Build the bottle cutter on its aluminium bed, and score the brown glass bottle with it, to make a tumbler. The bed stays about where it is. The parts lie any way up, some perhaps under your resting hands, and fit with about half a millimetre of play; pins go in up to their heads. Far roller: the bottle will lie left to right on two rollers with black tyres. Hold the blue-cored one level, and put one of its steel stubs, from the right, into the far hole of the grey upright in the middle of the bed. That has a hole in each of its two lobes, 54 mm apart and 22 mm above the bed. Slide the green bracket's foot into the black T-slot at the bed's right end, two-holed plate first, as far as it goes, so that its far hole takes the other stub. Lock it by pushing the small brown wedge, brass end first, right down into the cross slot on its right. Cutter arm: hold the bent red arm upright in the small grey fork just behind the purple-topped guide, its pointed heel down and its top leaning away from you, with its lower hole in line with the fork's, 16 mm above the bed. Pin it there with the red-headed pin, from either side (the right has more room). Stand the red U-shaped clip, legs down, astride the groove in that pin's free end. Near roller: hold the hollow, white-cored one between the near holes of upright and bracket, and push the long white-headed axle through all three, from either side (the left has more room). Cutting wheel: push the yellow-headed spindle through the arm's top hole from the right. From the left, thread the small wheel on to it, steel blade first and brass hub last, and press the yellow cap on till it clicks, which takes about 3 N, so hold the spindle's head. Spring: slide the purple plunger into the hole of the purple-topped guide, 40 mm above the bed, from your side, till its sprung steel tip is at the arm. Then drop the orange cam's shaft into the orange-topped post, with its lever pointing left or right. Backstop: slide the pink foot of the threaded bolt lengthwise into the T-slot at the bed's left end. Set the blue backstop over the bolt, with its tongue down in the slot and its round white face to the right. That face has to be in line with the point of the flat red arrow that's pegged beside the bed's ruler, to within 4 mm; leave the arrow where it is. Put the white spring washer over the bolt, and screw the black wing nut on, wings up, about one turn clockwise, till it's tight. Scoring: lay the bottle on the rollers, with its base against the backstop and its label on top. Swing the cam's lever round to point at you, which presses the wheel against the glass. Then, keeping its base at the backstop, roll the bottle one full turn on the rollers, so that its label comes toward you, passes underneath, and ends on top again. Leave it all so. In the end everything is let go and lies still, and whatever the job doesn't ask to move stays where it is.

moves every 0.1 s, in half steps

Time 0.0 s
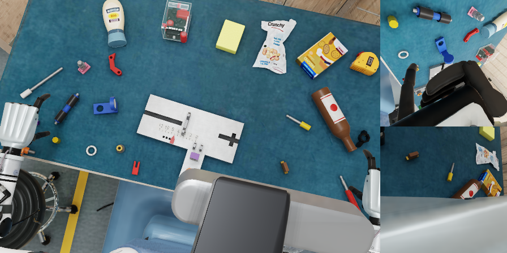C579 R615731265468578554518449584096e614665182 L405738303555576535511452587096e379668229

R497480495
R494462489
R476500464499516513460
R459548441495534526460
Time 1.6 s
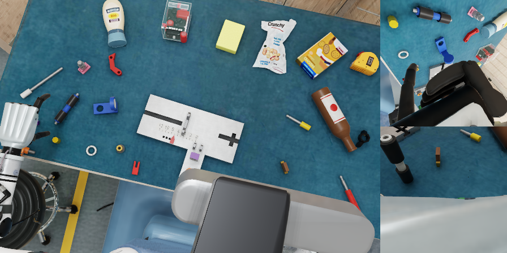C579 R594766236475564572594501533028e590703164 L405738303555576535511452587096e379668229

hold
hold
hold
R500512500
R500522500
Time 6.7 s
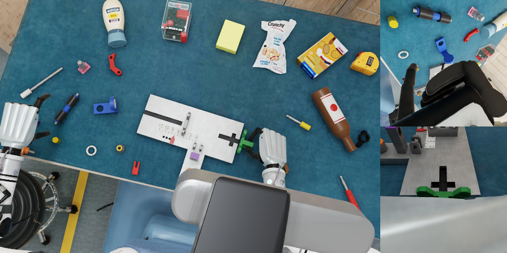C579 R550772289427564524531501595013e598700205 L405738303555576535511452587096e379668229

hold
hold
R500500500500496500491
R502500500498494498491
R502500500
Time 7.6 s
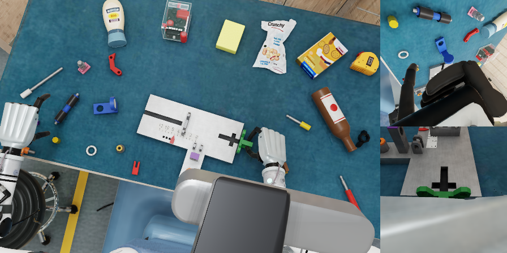C579 R549772289427565521529501596013e598699206 L405738303555576535511452587096e379668229

R490500502
R489500504
R487498505
R491498504
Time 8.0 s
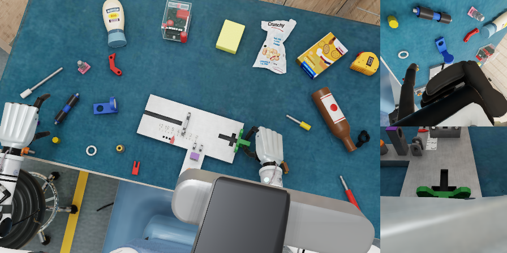C579 R547772289427565521529501596013e597700207 L405738303555576535511452587096e379668229

R489498504
R487500505
R488500503
R500500500
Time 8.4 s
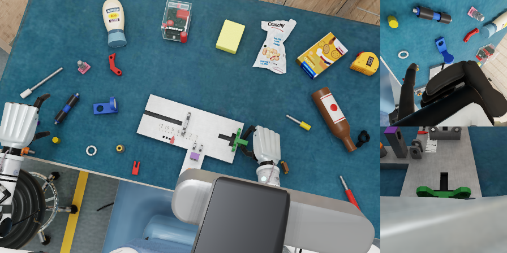C579 R546772290427565521529501596013e596701208 L405738303555576535511452587096e379668229

R500500500
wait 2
R500500500500500500519
R500500500500500500519
R500500500500500500514
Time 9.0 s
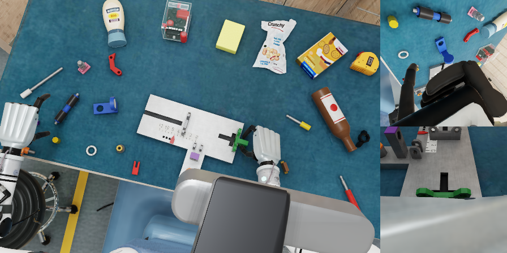C579 R546772290427565521529501596022e596701208 L405738303555576535511452587096e379668229

R500500500500500500505
hold
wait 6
L498486502
L499470506
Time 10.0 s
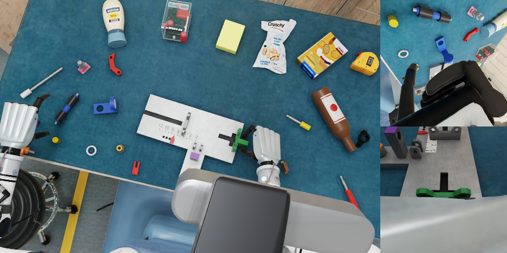C579 R546772290427565521529501596023e596701208 L405736303555576534511453587096e379668229

L499508513489474494500
L498552517477448491500
L506568511471436482460
L507554513473434479460
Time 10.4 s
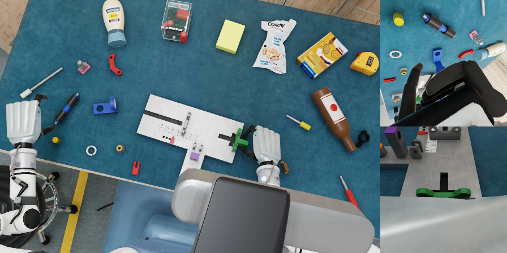C579 R546772290427565521529501596023e596701208 L404745306544580541477466591066e381673231

L507548513473434479460
L506546511473434481475
L506550511473432481487
L507552513473432481500
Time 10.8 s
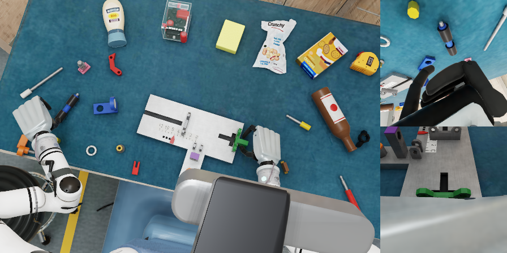C579 R546772290427565521529501596023e596701208 L404755308533584543434488574030e390687241

L505554513476442485500
L503554512481454488500
L501532506489474494500
L502508502498492498500
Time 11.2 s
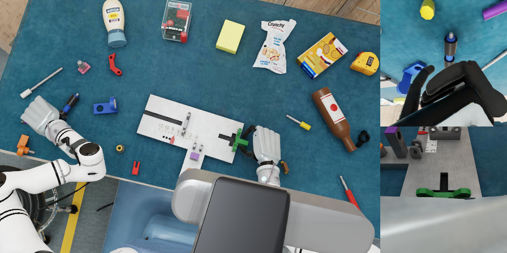C579 R546772290427565521529501596023e596701208 L405763310528586542416500555030e401694249

hold
hold
hold
hold
L503514514500498500500
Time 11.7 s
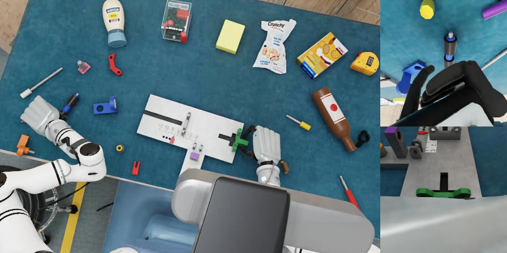C579 R546772290427565521529501596023e596701208 L404763310527586542416499555030e402694250

L504526528
L510532535500496498500
L507530531
L507526525
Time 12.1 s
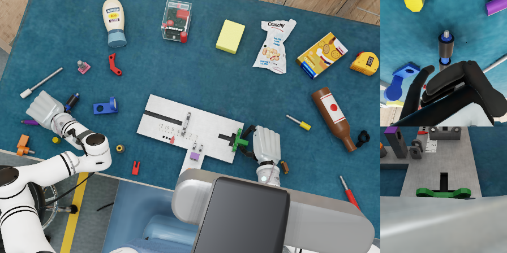C579 R546772290427565521529501596023e596701208 L405769316526586543415500553030e407697252

L503524514
L503522505
L500520502
L503514503
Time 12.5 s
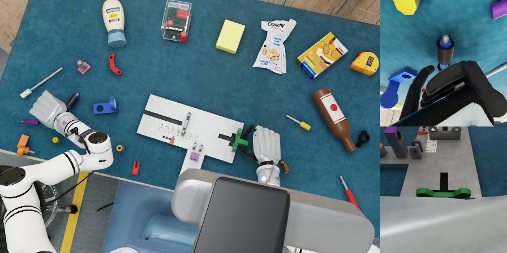C579 R546772290427565521529501596023e596701208 L405773317527586543415500552030e409699252

L500512502
L503512503
L500514502
L502514502
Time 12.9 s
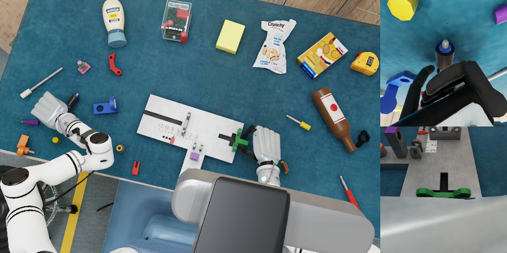C579 R546772290427565521529501596023e596701208 L405776317526586543415500552030e410700252

L502510502
L502504502500500500472
L500500502500500502472
L500498502500500502489
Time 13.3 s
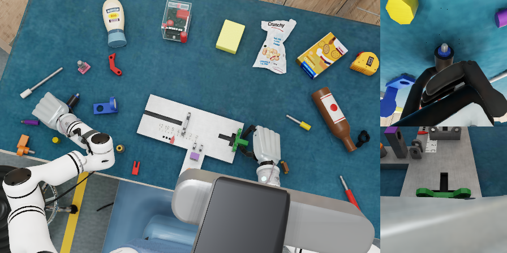C579 R546772290427565521529501596023e596701208 L406777317526587543415500552015e411700252

L500498502500500500489
L500498502500500500489
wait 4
L500472502
L500444502
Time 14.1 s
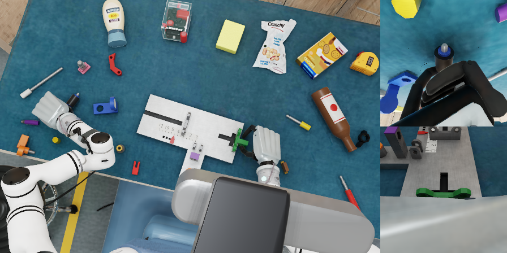C579 R546772290427565521529501596023e596701208 L406773317526587542415500553015e410698253

L509414502498506498490
L518400496493512497490
L544406497491520496490
L568422493489522494490
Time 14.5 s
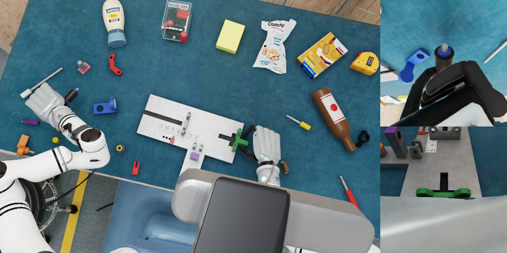C579 R546772290427565521529501596023e596701208 L412755316532589534421505561015e404689256

L596452492488528492490
L607474491486530493490
L612492488484532493490
L614496490484534491490
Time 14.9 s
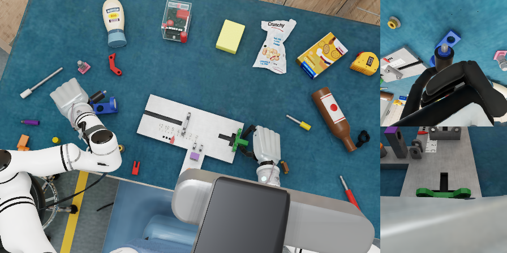C579 R546772290427565521529501596023e596701208 L433750314541590516437515576015e409685262

L616502487482536492490
L616500489482536492490
L614500490482536492490
L614500490481538490490
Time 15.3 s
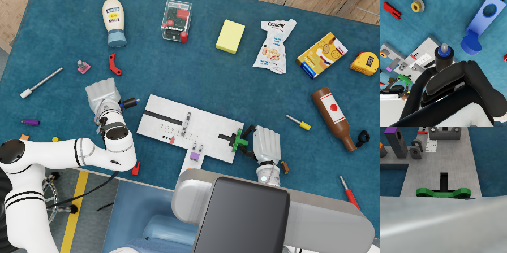C579 R546772290427565521529501596023e596701208 L456750312546588492460529587015e417683267

L614500488479538490490
L616498489479538490490
L616498489482536492490
L616500489482534492490
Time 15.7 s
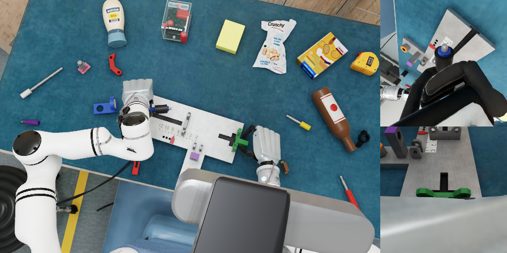C579 R546772290427565521529501596023e596701208 L478750310545583467486543589015e427680271

L616500487482534492490
L616498489483532489490
L616502487484530491490
L616504487484528491490
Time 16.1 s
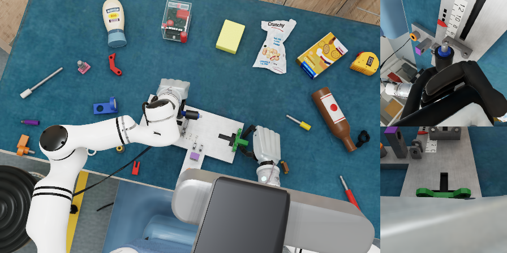C579 R546772290427565521529501596023e596701208 L501751307538576447509554584015e442678273

L612522486486526493490
L606538487486522493490
L569566489489516494490
L540582495493510495490
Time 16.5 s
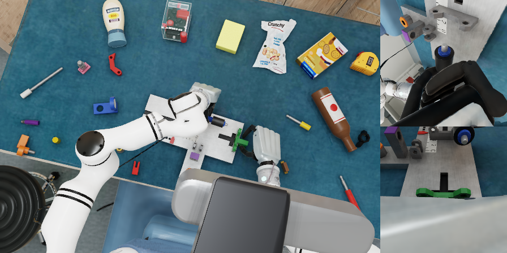C579 R546772290427565521529501596023e596701208 L518760306531570436523560577015e457680270

L510576498
L510556498
L504528499
L502510500
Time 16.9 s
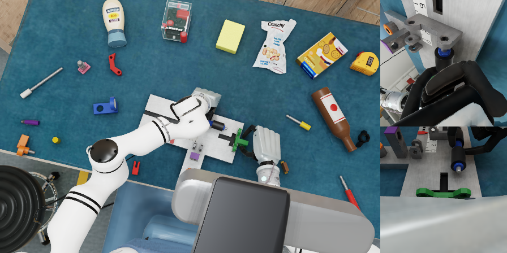C579 R546772290427565521529501596023e596701208 L519770305531569435524561576015e462684267

hold
hold
hold
hold
L502498500500494498490
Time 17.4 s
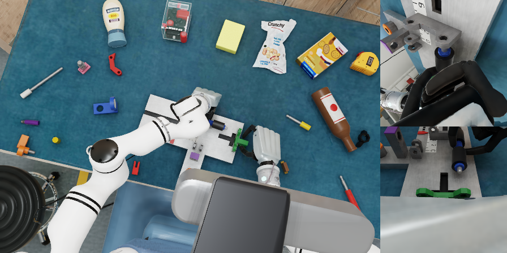C579 R546772290427565521529501596024e596701208 L519770305532569435524560576015e462684267

L503496497500488498490
L500498498500494500490
L495500503
L491500504
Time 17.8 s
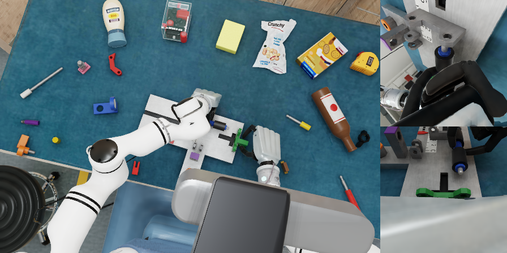C579 R546772290427565521529501596024e596701208 L520769305535569436522560577015e461684267

L489500504
L489502504
L489500506
L489500506
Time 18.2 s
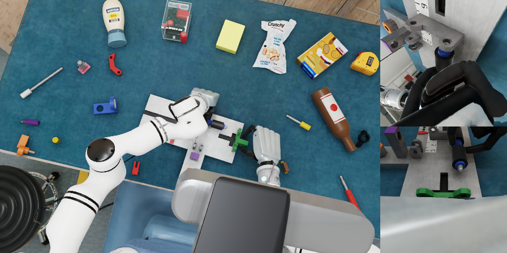C579 R546772290427565521529501596024e596701208 L518770305535569436522560577015e460684267

L487500505
L485500505e488490509
L500500500500500500490
hold
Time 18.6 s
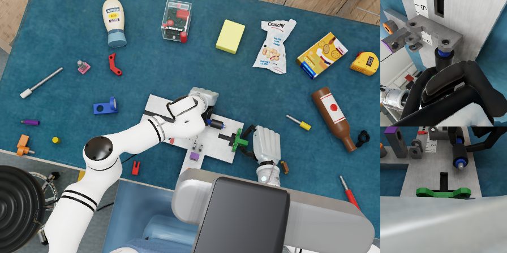C579 R546772290427565521529501596024e596701208 L518769306535568436522560577015e459683268

hold
hold
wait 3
L502500500
L504500499
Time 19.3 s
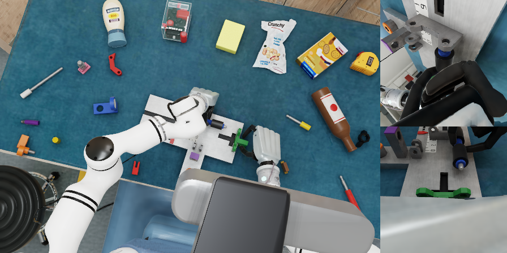C579 R546772290427565521529501596024e596701208 L518769306535569436522560577015e460683268

L503502497
L503506497500498502490
L502504500
hold
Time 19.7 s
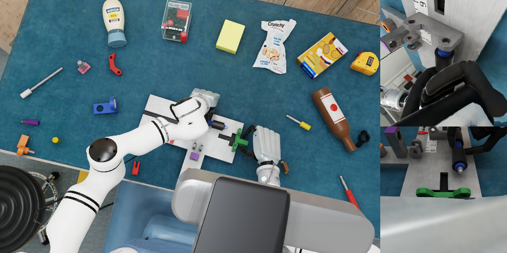C579 R546772290427565521529501596024e596701208 L519770305535569436521561577015e461683267

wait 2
L497500503
L493500504
L491500504
L489500504
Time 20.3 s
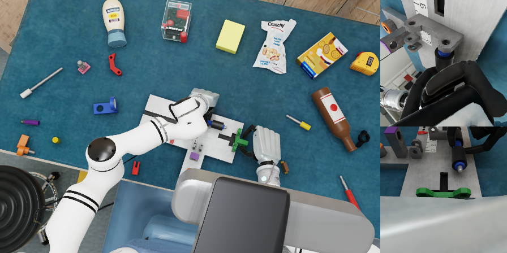C579 R546772290427565521529501596024e596701208 L518770305535569436521560577015e460683268

L487500505
L500500500
L500500500500500500490
hold
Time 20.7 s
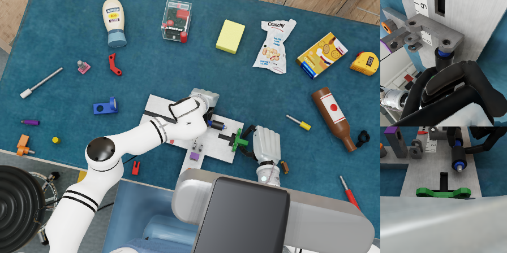C579 R546772290427565521529501596024e596701208 L518770305535568436521560577015e460683268

hold
hold
hold
L502500502
L504500499
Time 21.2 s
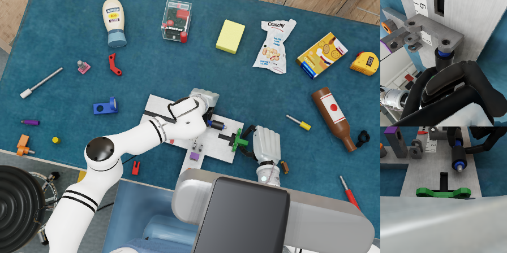C579 R546772290427565521529501596024e596701208 L518770305536568436522560577015e460683268

L505498503
L508498507500498502490
L507498505
L508500498
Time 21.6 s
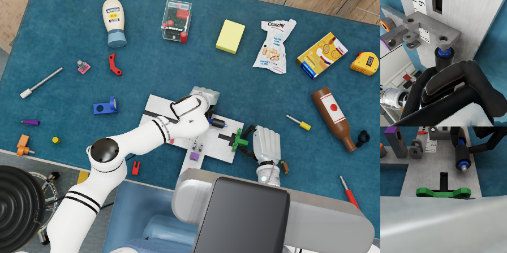C579 R546772290427565521529501596024e596701208 L519770307535569437520560577015e462683267

L503500497
L503500497
L503500497
L503500497
L503500497
L503500497
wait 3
L498500500
L494500501
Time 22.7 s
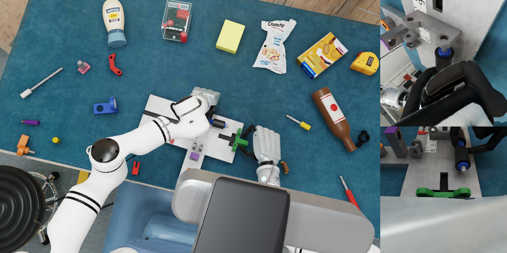C579 R546772290427565521529501596024e596701208 L519770306535569437521560577015e462683267

L490500502
L487500505
L487500507
L487500507
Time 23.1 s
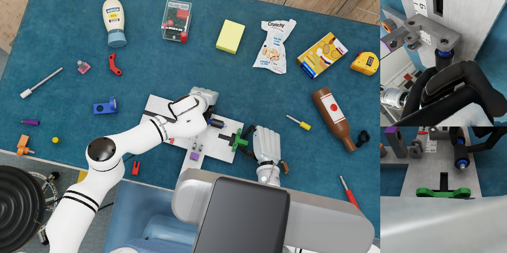C579 R546772290427565521529501596024e596701208 L518770306536568436521560577015e460683268

L491500504
L491502504
L493502504
L493500506
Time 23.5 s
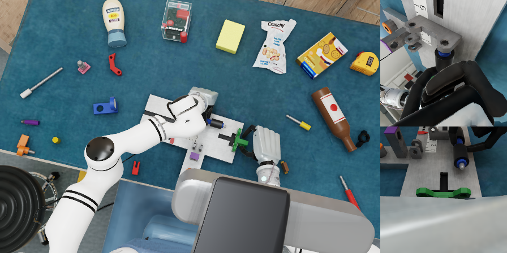C579 R546772290427565521529501596024e596701208 L518770306536568436521561577015e460683268

L493500506
L493500506
L493500506
L493500506
L493500506
L500500500
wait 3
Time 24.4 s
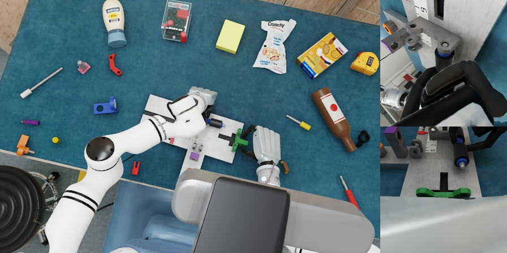C579 R546772290427565521529501596024e596701208 L517770306535569437520560577015e460683268

hold
R489500504
R477500507 L502500500500502498490
R468498511
R470500511
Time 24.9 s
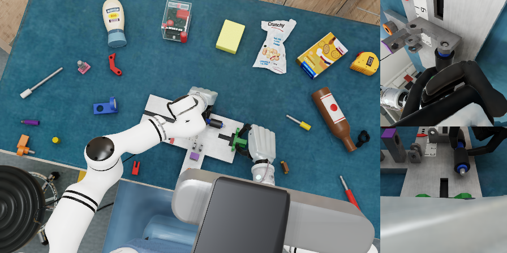C579 R542773291427565521529501596024e593702210 L517770306535569436521560577015e459683268

R481500506
R475498505
R468498505
R464498506
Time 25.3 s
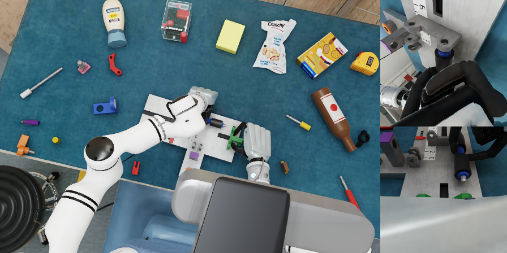C579 R539773292427565522530501596024e591704211 L517770307535569437521560577015e459683268

R482500504
R482498504
R484498503
R485498505
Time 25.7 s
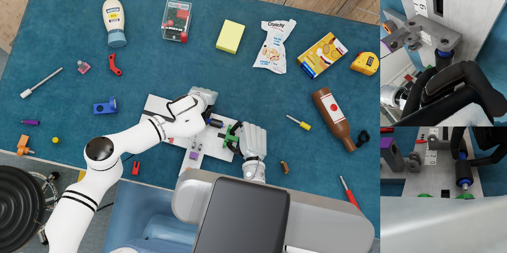C579 R535772293427565521529502596024e589705213 L517770306535569436521560577015e459683268

R487500505 Le503490503
R491500504 Le503488503
R497500503e497496513
Re499494513
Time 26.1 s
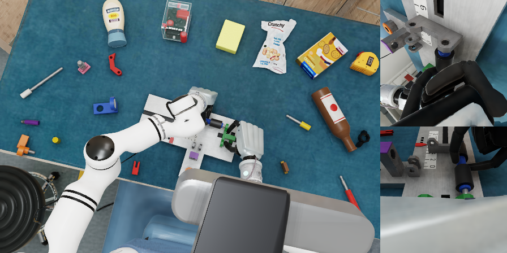C579 R533772294426564521529502596024e588705214 L517770306535568436521561577015e459682269

hold
hold
hold
hold
hold
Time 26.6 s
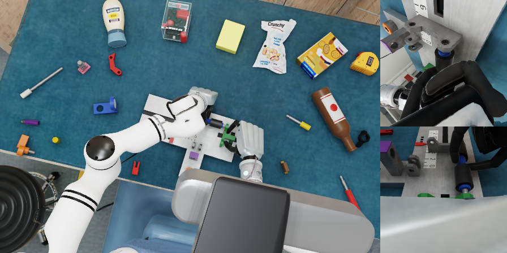C579 R534772294427565521529501596024e588705215 L517770306535568436521560577015e459682269

hold
R494500501
R489500504
R488500503
R486500503
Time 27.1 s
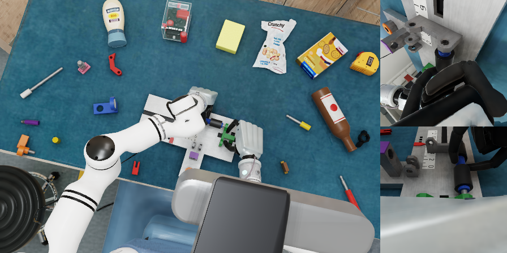C579 R533772294427565521529501596024e587705215 L517770306535569436521560577015e459682269

R482500504
R500500500
R500500500500500500500
hold
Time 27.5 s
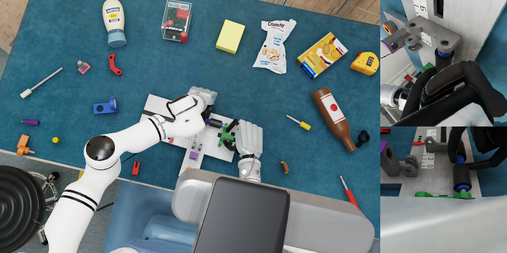C579 R533773295427565522530501596024e587705216 L517770307535569436521560577015e459682269

R496500499
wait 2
R500498498
R501496494500498502500
R501496496
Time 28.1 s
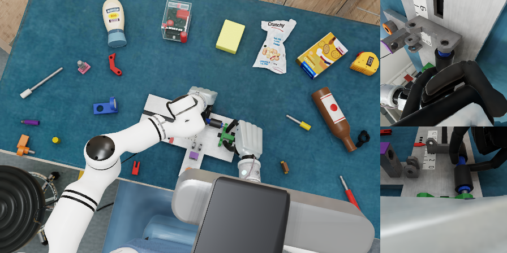C579 R533772294427565521529501596024e587705215 L517770307535569436521560577015e459682269

L502498500499500496490
hold
hold
hold
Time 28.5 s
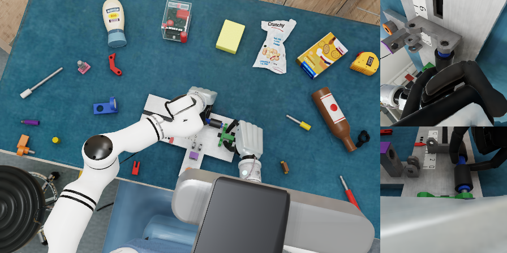C579 R533772294427565521529501596024e587705215 L517770306536568436522560577015e458682269

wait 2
R494500501
R488500503
R484500503
R483500506
R500500500
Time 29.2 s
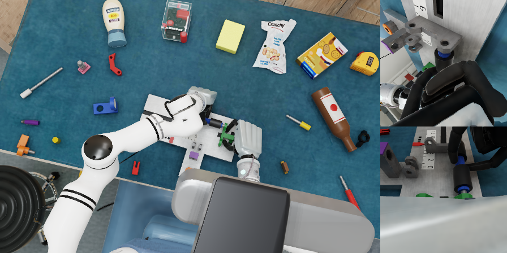C579 R533773295427565522530501595024e586706216 L517770307536568436522560577015e458682269

R500500500500500500500
hold
hold
hold
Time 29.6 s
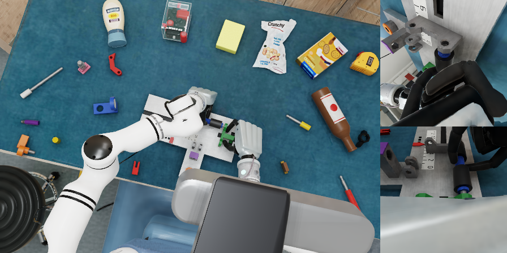C579 R533773294428565522530501595024e586705215 L517770306536568436522560577015e458682269

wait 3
R500498498
R503498495500496502500
R503498495 L500502500501500504490
R503500495 L500504500502500508490
L498504500501500506490
